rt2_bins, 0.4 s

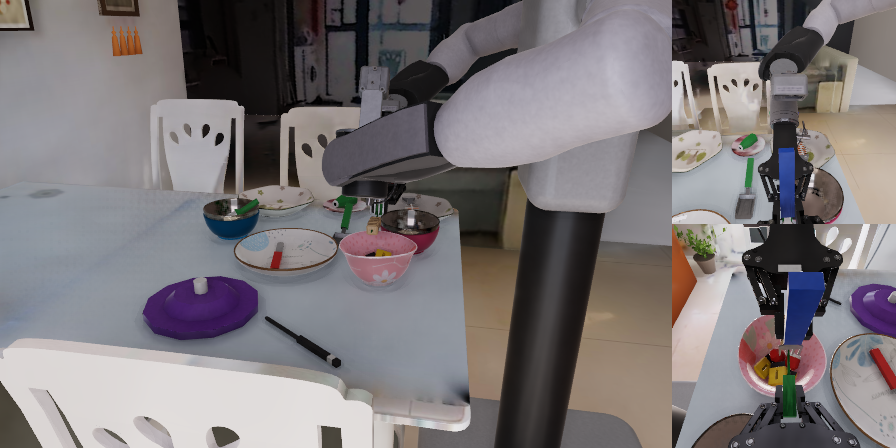R 317 2 110, 0 83 -55, 100 0 0, 13. L 317 45 179, 2 -94 -34, -100 -2 0, 15. Camera 218 936 431, 18 -92 -36, -98 -19 0

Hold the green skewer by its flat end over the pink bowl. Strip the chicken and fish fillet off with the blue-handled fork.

0 128 128 128 128 128 128 255 128 131 117 128 128 128 255
